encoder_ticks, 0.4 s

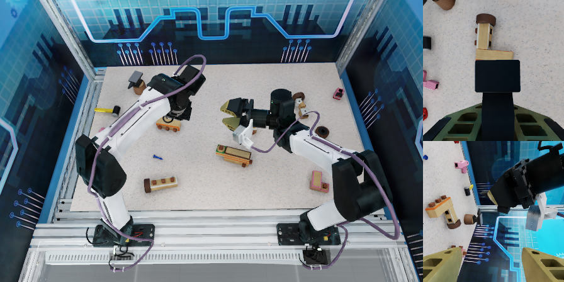R joints 21 86 48 22 -53 -99, 324 -35 237, 24 96 -15, 11 13 99, 53. L joints -37 104 102 -72 -26 -23, 361 135 213, 45 22 -87, -8 -96 -28, 13. Camera -165 -2 933, 49 1 -87, -1 -100 -2
2287,3021,2597,2303,1448,923,53,1633,3231,3211,1224,1757,1786,13

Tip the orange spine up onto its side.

2334,2955,2607,2126,1631,952,53,1727,3292,3247,1154,1689,1842,0
